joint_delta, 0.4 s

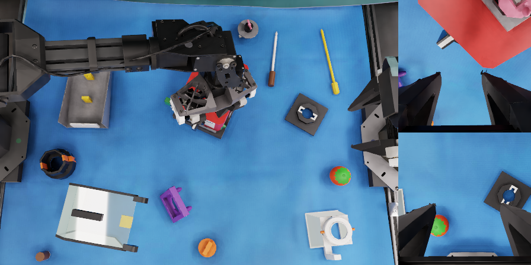R joints 7 -52 48 -3 64 6, -10 -266 225, 0 49 -87, 100 0 0, 59. L joints 6 33 -24 -14 85 -105, 33 -23 128, -17 8 -98, 40 -90 -14, 36. Camera -153 3 790, 22 -1 -97, 1 -100 1

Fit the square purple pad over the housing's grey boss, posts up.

R500500500500500500501 L454489549420500428496
